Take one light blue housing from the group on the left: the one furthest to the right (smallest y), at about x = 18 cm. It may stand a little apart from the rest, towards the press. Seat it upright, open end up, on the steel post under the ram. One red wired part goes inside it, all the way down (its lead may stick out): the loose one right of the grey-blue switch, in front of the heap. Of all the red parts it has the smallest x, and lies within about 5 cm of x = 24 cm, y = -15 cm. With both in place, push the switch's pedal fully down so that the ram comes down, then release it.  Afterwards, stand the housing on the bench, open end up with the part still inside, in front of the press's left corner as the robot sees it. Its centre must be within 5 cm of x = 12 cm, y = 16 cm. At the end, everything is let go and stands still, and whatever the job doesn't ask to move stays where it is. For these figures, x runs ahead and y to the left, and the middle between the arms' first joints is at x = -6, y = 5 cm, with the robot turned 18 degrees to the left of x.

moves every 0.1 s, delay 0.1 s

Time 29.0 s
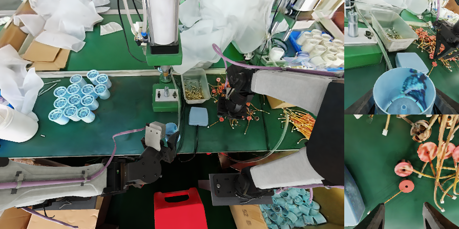C566 R557641312500600500598500481037 L503619288552526581584470456051

L506495504520494511490
L502498504517494510490
L503501503515494510490
L500503503513494509490
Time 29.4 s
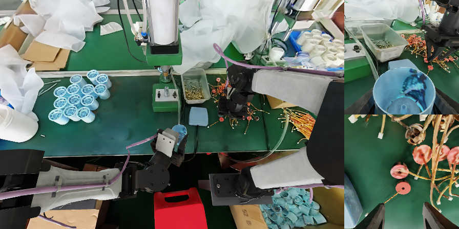C566 R557641313501600500598499481037 L509618287553517583585483450051

L498503504512494508490
L494504506509494507490
L494504505508494507490
L495505505508494507490
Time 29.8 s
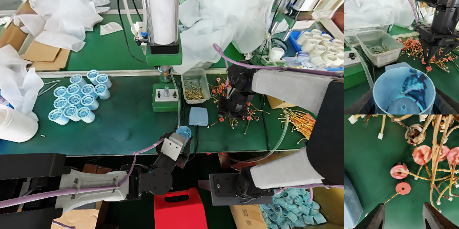C566 R557641313501600500598499481037 L511618286553513584585490448051

L497506503508494507490
L496509503508494508490
L493508504506494507490
L490507506505493506490
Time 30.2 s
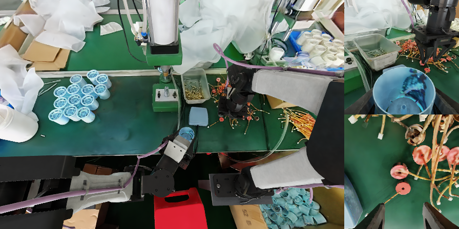C566 R557641313501600500598499481037 L514618285554511584584495446051

L489507507504493505490
L489507507503493504490
L489508507503493504490
L489509507502493504490
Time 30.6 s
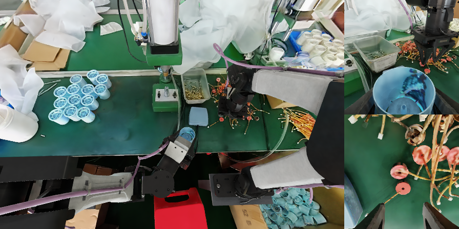C566 R557641313501600500598499481037 L514618285553510584585496447051

L490508506502494504490
L492505505501495503490
L494502503501497502490
L496502502
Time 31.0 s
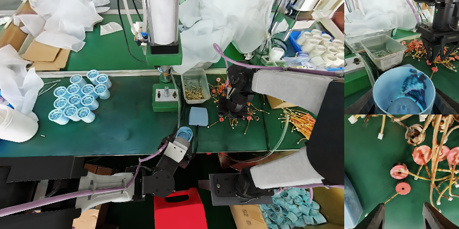C566 R557641313501600500598499481037 L512619286549510587587500451051

L498502501
L499502500
L499502500
L499502500
L499502500
L500502499
hold
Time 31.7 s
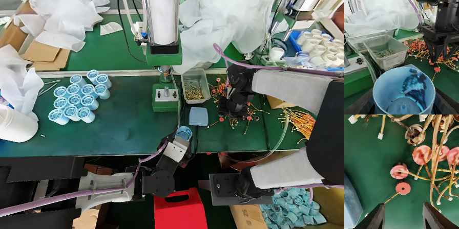C566 R557641313501600500598499481037 L511619286548510587588500452051

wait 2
R499508500
R499514500
R499515499
R499516496
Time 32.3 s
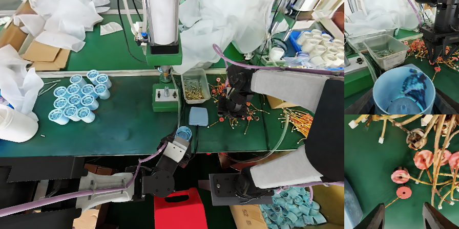C566 R557643314501600501598499481037 L511619286548510587588500452051

R499515494
R499515494
R499512494
R499512494
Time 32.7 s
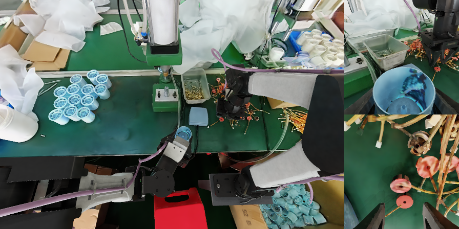C566 R557646314501600501598499481037 L511619286548510587587500451051

R499512494
R499514493
R500513493
R500510493
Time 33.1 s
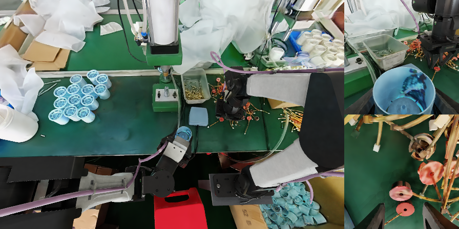C566 R557649314501600502598499481037 L511619286548510587587500451051

R499507493
R499505493
R499505492
R500505492
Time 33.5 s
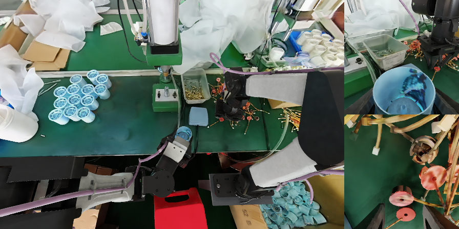C566 R557649315501600502598500481037 L511619286548510587587500451051

R500505491
R500504493
R499502496
R500501498
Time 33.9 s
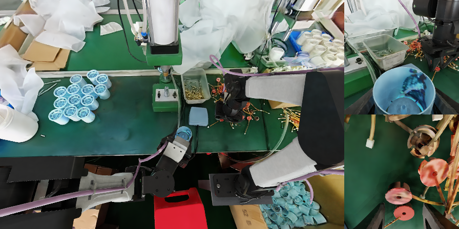C566 R557650313501600501598499481037 L511619286548510587587500451051

hold
hold
hold
hold
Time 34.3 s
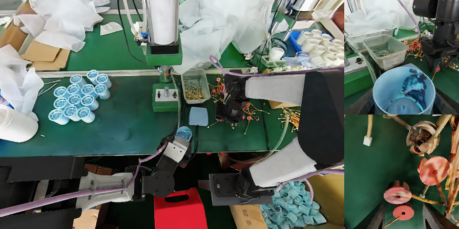C566 R557650312501600500598499480037 L511620286548510587587501451051

hold
R500500500500500500495
R500499500500500500495
R500499500500500500494
R500500500500500500494
R500500501500500500494
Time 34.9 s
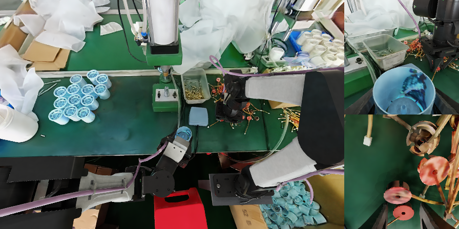C566 R557650312501600500598499480028 L511620286548510587587501451051

R500500500500500500494
R500500500500500500494
R500500501500500500494
R500500500500500500494
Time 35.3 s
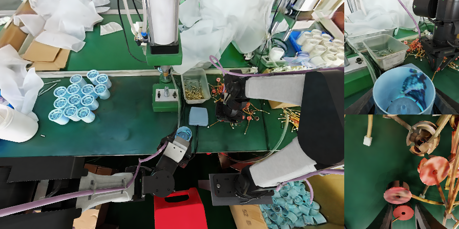C566 R557650312501600500598499480020 L511620286548510587587501451051

R500500500500500500494
R500499500500500500494
R500500500500500500495
R500500500500500500495
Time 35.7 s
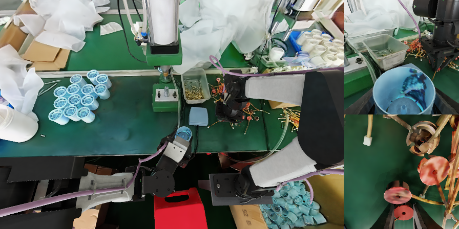C566 R557650312501600500598499480018 L511620286548510587587501451051

R499489500500500500507
R498478499
R491465488499502500500
R483453480501505500500
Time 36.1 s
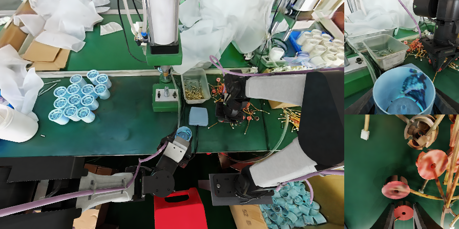C566 R557648311501600498598498480018 L511620286548510587587501451051

R475445469500506500500
R472444460498508501500
R472446454496511501500
R472446452495512500500
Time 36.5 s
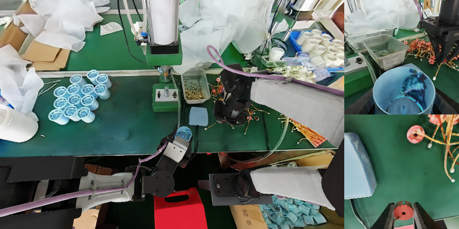C566 R548631302500600501597500476018 L511620286548510587587501451051

R469446453495513500500
R466447455495514500500
R466456464495515500500
R467465472495515499500
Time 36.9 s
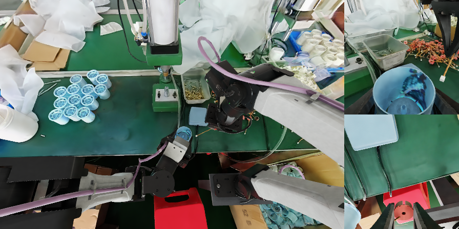C566 R535616289498600499595502470018 L511620286548510587587501451051

R468472479495515499500
R478481487496512499500
R477486493497511499500
R477489497498509499500
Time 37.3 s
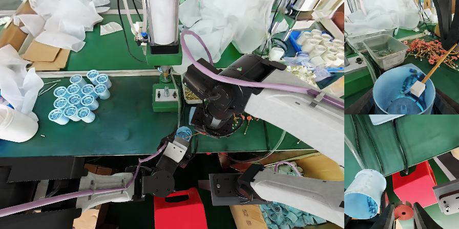C566 R526610285498600495592500460018 L511620286548510587587501451051

R473489500499507500500
R476490501500506500500
R481491501500505500500
R488492500500504500500
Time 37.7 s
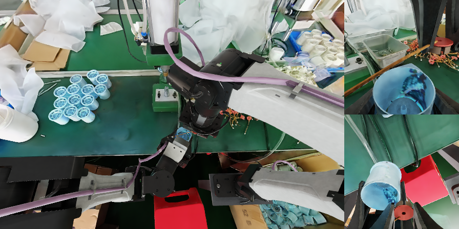C566 R517608285498600494590499456018 L511620286548510587587501451051

R490493500
R491494501
R490494501
R490494501500501500500
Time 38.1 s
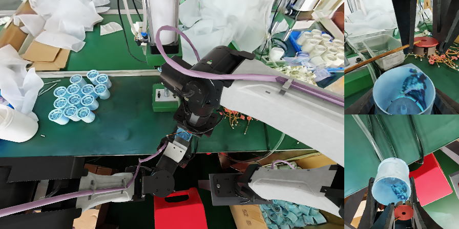C566 R515608285498600494589499454018 L511620286548510587587501451051

R490494501
R489494501
R491494501500501500500
R495495500
